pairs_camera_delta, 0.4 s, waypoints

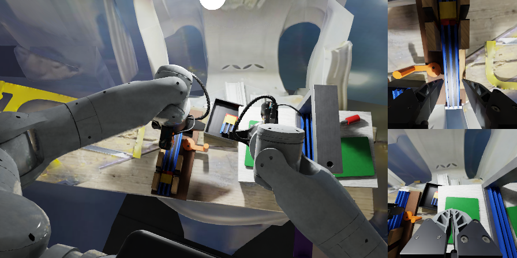R 151 10 895, 5 -16 99, 99 11 -3, 0. L -47 5 994, 0 28 96, -97 -23 6, 39. Camera 992, 0 -29 -96

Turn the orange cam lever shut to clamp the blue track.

R: position x=+0 y=+0 z=+0 | L: position x=-4 y=-9 z=-27 rotation rx=+0.0 ry=-0.3 rz=-1.1 grip=+1
